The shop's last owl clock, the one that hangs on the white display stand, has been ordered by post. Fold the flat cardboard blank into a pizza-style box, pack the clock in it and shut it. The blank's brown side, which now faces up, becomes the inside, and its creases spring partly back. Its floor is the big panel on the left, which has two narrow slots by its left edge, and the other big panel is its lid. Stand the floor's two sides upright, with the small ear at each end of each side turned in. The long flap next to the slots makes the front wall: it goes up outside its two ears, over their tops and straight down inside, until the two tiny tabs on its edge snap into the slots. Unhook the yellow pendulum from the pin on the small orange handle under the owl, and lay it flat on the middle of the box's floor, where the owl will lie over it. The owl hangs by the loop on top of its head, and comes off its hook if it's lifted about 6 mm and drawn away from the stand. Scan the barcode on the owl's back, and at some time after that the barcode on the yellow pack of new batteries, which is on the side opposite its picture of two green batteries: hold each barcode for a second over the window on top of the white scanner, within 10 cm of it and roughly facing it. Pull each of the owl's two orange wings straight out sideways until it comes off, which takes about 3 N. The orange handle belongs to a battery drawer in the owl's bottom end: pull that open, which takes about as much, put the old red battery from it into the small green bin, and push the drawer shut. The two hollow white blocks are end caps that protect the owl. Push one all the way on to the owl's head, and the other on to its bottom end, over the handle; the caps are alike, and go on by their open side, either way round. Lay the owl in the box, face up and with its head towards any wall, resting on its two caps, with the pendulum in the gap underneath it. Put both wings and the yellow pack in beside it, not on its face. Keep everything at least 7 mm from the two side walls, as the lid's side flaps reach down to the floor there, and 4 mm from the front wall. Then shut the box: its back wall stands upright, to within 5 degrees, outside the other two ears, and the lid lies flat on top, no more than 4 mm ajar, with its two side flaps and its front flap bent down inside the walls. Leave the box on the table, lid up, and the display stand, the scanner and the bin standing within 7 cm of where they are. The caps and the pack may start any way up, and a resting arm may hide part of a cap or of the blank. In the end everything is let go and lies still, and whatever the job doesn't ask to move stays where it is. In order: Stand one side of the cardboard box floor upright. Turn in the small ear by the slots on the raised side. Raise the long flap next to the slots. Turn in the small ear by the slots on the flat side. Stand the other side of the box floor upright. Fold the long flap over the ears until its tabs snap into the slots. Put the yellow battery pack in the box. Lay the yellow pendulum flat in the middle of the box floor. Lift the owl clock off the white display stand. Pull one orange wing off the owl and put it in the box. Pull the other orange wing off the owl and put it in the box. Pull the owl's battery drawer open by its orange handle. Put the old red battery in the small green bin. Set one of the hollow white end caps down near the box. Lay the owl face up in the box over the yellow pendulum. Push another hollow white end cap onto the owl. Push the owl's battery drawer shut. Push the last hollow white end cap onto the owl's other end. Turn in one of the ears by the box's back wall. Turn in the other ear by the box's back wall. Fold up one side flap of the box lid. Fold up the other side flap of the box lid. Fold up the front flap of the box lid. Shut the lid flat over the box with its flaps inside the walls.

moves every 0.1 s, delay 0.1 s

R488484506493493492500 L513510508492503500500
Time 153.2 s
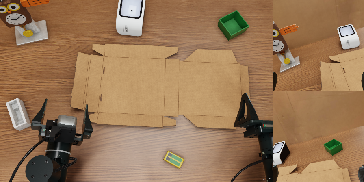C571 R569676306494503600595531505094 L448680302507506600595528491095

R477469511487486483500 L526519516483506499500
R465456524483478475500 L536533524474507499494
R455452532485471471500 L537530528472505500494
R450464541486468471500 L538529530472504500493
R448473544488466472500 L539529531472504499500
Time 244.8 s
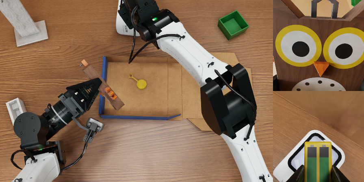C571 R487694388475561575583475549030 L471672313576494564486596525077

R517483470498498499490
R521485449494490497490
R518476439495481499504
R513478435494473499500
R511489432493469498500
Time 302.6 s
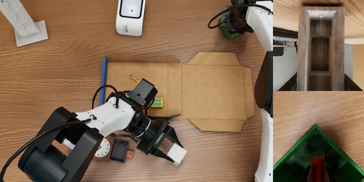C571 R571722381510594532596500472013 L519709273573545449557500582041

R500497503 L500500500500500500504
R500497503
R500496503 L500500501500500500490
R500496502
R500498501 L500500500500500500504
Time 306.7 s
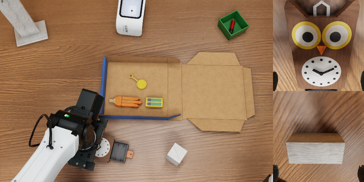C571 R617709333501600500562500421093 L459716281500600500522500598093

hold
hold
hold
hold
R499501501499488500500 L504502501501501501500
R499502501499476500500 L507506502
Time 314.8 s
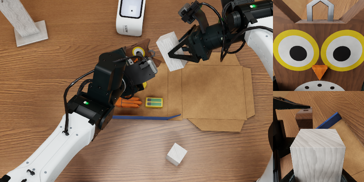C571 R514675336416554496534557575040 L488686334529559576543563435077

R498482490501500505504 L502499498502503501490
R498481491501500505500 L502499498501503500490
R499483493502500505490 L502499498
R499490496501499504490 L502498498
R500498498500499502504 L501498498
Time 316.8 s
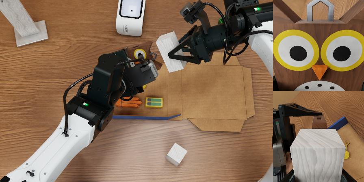C571 R514670333413550496530558576040 L489686333531558575540564434077

R500501501500501499504
R496503502499500499500
R494504501499499499490
R491504501
R489503501499498500504
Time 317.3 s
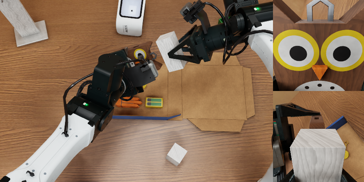C571 R514671334414551497531558575040 L489686333531558575540564434077

R487502500
R486502501499498500490
R488501500
R491500500499498500504
R493500500
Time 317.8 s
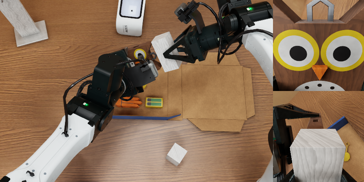C571 R511672334414551495530559575040 L489686333531558575540564434077

R494500499500498500490
R495500498
R495499497500498500504
R496499498
R497500499501499500490
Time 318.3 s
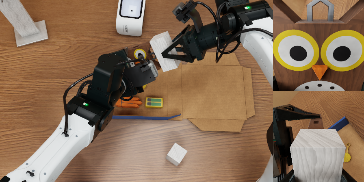C571 R510672334414551494530560575040 L489686333531558575540564434077

hold
hold
R500500500501500500504
R497502500
R494504500500500500490
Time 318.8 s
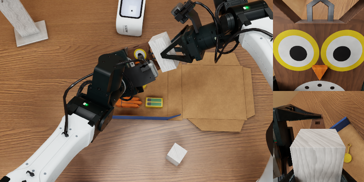C571 R509672334414550494529558576040 L489686333531558575540564434077

R489507498
R487511496497501500490
R484515495496501500490
R481517492495501500504 L505499498
R485513491494501499500 L510496498500504498490
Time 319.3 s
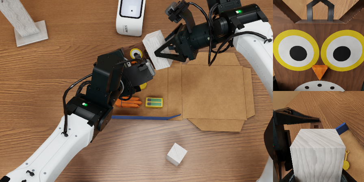C571 R504674336413549497529556578040 L485688334524559577541565437077

R484513490494500498490 L515495498500506496490
R486510492496500499490 L515495497500506497490
R487510495496501500490 L509496499500504498490
R488509494496500500508 L510496499500505498490
R491508493496500500500 L513495498500506497490
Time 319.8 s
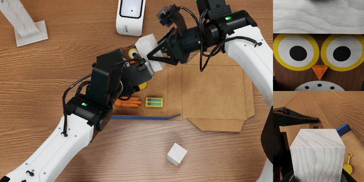C571 R500677335414550496529556577040 L485687334524559577541565437077

R493507493495500500500 L515495498500506497490
R493507492495500499500 L515495497500506497490
R493507492495500499500 L516495498501507496490
R493507492495500499500 L516495498500507496490
R496505493495500499500 L516495497500507497490
R499504493496500499500 L516495498501506496490
R500503493496500499500 L515495498501506496490
R502501493496499499500 L515495498500506497490
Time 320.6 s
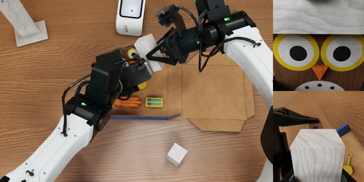C571 R500677335414550496529557577040 L484688334524560577541565437077

R505500494496499500500 L515495498501506497490
R505498495 L514494499501506497490
R502499496 L511494500502504498490
R501499497 L509494501502504499490
R500500498 L507495501501503499490
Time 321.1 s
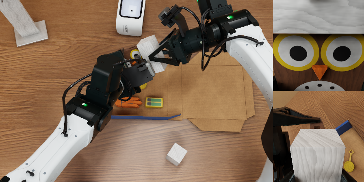C571 R502676334414550495529559576040 L487688333527559576542564435077

R500501497 L507495500501503499490
R499501497 L507495500501503500490
R499501498 L506496500501503500490
R499501498 L506495501501503499490
R499501498 L506495501501503499490
R499501498499500500522 L506495500501503500490
R499501498499500500522 L506495500501503500490
R500501498499500500511 L498498503
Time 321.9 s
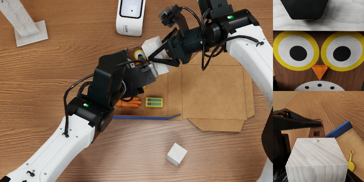C571 R502676334414550494529559576061 L492686331536558573538563432077

L485500507501494502490
L484501507500493503490
L486502506500493503490
R515491502500501500500 L485494510497487493490
R529481506 L485487514494481482490
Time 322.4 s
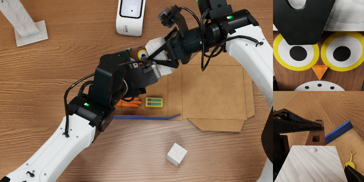C571 R502677333414551493529560574061 L491685333533558574540563433077

R537470509505500501500 L485486514489475471490
R540463514512499503500 L487490511485471464490
R528454509520494505500 L487497507482470460490
R515444506528490506500 L489500505481469458490
R507434502535487507500 L490500505480469457490
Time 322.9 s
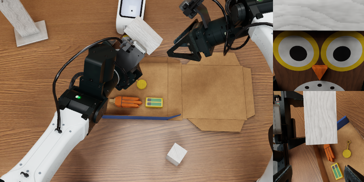C571 R514662334414551495528554579061 L484680338528557577580531448077

R505431497537486508500 L491500504480469456490
R505430491541486507500 L491498506481469456490
R506430487545485507500 L490497506481468456490
R503446492550485507500 L490496507481468456490
R499458499554484507500 L490496507482468456490
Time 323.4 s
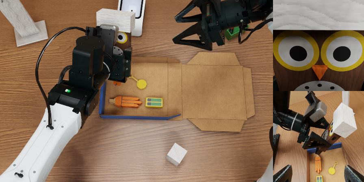C571 R514640333411545502507511599061 L478677340527558577596476484077

R492489512553484506491 L490497507482468456490
R486518521548484505491 L489498506482468456490
R483545518543485503490 L489498506482468456490
R479556509541486502494 L489498506482468456490
R478548496534488502494 L489498506482468456490
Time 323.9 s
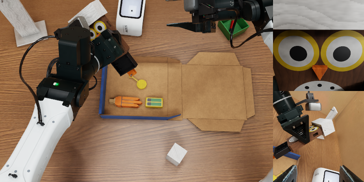C571 R509646344406533512493449586049 L473673342526559577573436525077

R478534488528490502500 L488498505482468457490
R475514488518494501500 L488497505482468457490
R472504491510497500500 L488497505483468457490
R481497495504500500500 L490498504485471461490
R493499499 L492501503486475465490
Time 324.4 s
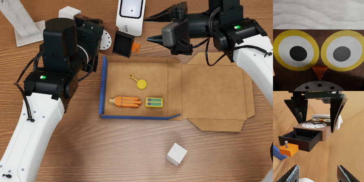C571 R496659342404526509485424564044 L467668345524559577510420559077

R502502502498504499500 L496504502489484476490
R504501502499503499500 L499506501493491486490
R504501502499503498500 L501508501495496493490
R503501501499503499500 L501509500496498496490
R503500501 L501509500496499497490
